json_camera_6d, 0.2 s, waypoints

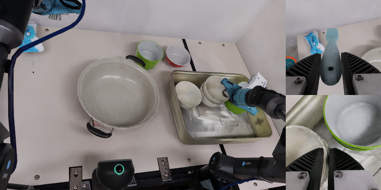R 333 6 932, -5 -3 100, 71 71 5, 9. L -224 -209 566, -20 -21 96, 95 18 24, 30. Camera 734, 30 -51 -80
{"right": {"position": [0.333, 0.006, 0.932], "rotation": [0.706, -0.708, 0.014, 0.707, 0.705, 0.053], "gripper": 0.009}, "left": {"position": [-0.224, -0.209, 0.566], "rotation": [0.220, -0.962, -0.161, 0.954, 0.178, 0.242], "gripper": 0.030}}

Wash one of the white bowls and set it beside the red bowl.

{"right": {"position": [0.335, 0.001, 0.925], "rotation": [0.702, -0.712, 0.011, 0.710, 0.702, 0.054], "gripper": 0.000}, "left": {"position": [-0.224, -0.209, 0.566], "rotation": [0.221, -0.962, -0.161, 0.954, 0.178, 0.242], "gripper": 0.000}}
